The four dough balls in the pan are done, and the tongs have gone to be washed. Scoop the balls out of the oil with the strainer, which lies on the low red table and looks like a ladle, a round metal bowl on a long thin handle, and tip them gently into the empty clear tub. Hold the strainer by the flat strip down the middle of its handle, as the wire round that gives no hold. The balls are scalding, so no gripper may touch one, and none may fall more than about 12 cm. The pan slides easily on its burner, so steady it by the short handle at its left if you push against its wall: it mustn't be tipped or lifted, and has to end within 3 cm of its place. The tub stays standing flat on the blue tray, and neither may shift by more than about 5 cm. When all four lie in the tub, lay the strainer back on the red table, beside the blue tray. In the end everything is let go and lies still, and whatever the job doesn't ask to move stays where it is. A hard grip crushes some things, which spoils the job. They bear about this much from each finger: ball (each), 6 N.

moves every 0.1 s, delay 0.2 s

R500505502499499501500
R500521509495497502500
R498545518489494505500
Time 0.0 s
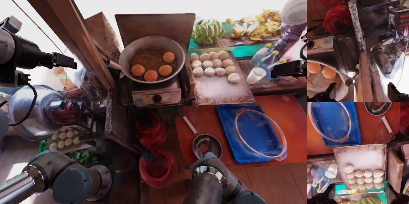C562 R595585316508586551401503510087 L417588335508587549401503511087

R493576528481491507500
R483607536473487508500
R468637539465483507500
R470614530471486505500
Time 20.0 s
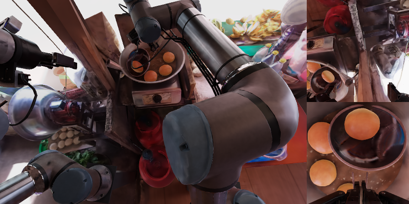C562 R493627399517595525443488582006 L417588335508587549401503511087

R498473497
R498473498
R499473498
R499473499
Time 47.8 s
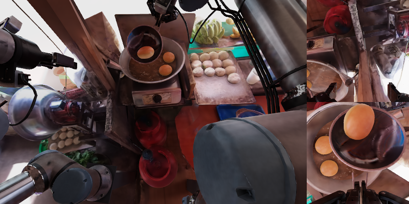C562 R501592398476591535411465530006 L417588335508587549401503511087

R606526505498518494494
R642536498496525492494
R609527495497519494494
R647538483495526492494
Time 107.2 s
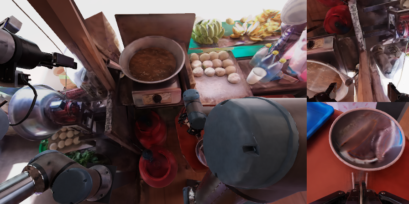C562 R558709300526588459416500446006 L417588335508587549401503511087

R500504500
R500504500
R500504500
R500504500
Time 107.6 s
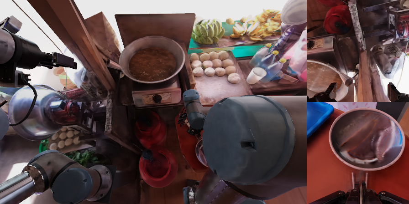C562 R558710300526588459416500446006 L417588335508587549401503511087

R500503500
R500502500
hold
hold
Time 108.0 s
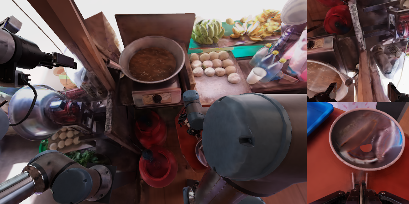C562 R558711300526588459416500446006 L417588335508587549401503511087

hold
R500500501500501500524
R500500501500501500524
R500500501500501500524
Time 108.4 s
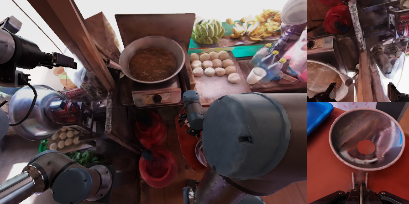C562 R558711300526588459416500446006 L417588335508587549401503511087

R500500501500500500524
R500500501500500500516
hold
hold
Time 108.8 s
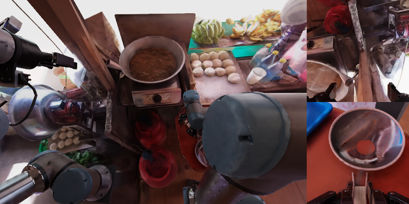C562 R558712300525588459415500447029 L417588335508587549401503511087

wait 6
R499497501
R499494502
R498489503500500500540
R497485506501500500540
R496482507501500500540
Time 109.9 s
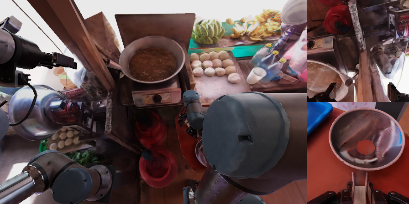C562 R558711300525587459415499447030 L417588335508587549401503511087

R496481507501500500540
R495479508501500500540
R495479508500500500532
R495478508500500500518
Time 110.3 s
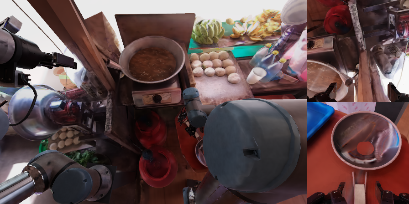C562 R557707302525588459416500446069 L417588335508587549401503511087

R495478508500500500518
R495478508500500500510
R495478508
R495478508
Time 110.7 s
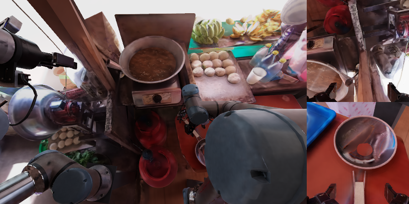C562 R556703303526588459416499446086 L417588335508587549401503511087

R495478508
R496483507
R498488505
R499493503
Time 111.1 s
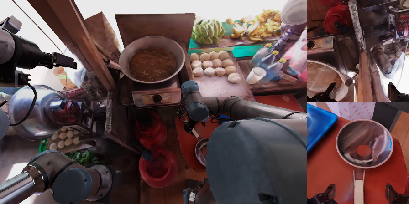C562 R555698305526587459416499446087 L417588335508587549401503511087

R499496502
R499498501
hold
hold
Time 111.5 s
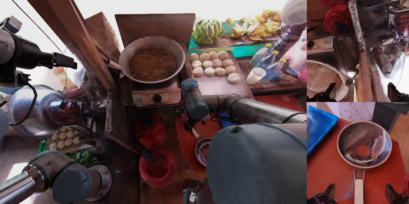C562 R555696306526587459416499446087 L417588335508587549401503511087

hold
hold
hold
hold
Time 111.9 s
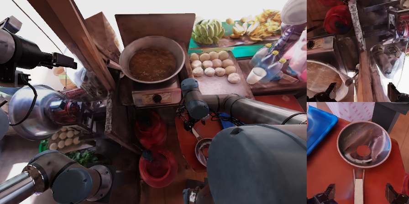C562 R555695306526588459416500446087 L417588335508587549401503511087

hold
hold
hold
hold
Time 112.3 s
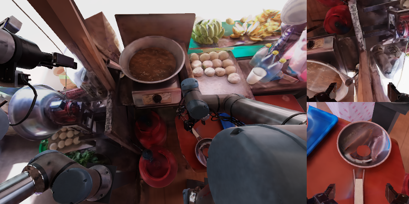C562 R555695306526588459416500446087 L417588335508587549401503511087

hold
hold
hold
hold
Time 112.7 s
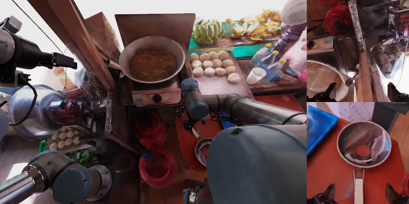C562 R555695306526588459416500446087 L417588335508587549401503511087

done
